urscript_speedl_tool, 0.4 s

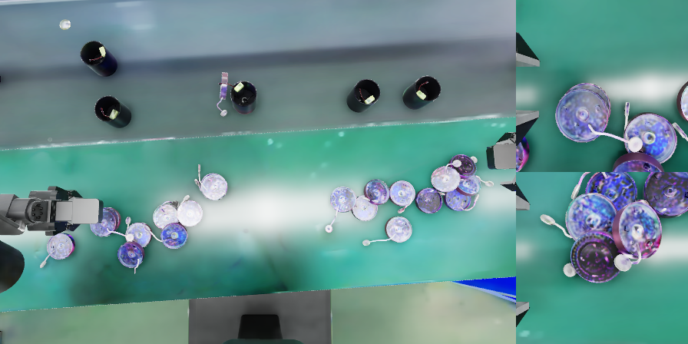R 559 806 101, 0 100 0, -5 0 100, 84. L -416 806 -6, 1 100 0, 0 0 -100, 45. Camera 866, 0 99 10, 100 0 0

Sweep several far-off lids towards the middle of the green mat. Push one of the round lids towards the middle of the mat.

speedl(in_tool([-0.001, -0.003, 0.057, 0.00, 0.00, -0.02]), a=5) # right
rq_move(150) # right
speedl(in_tool([-0.011, 0.004, 0.054, 0.01, 0.00, 0.02]), a=5) # left
rq_move(151) # left
